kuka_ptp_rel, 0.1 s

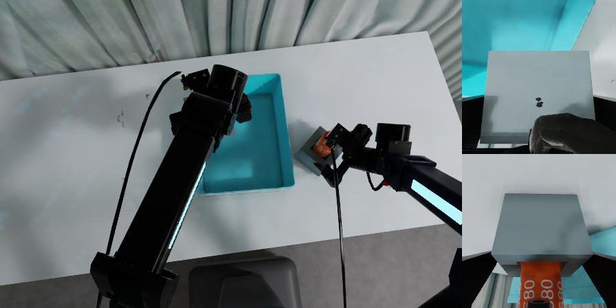R joints -9 121 63 -9 -30 -47, 432 -238 72, 43 43 -80, -70 71 1, 96. L joints -25 135 125 -59 -15 -35, 509 69 198, 42 10 -90, -22 97 0, 93. Camera 245 42 827, 26 -2 -96, -9 -100 0

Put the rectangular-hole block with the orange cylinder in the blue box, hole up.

R: GRIP(96.6)
L: PTP_REL {A1 -1.03, A2 0.24, A3 -1.26, A4 3.80, A5 -1.03, A6 1.06}
L: GRIP(52.2)
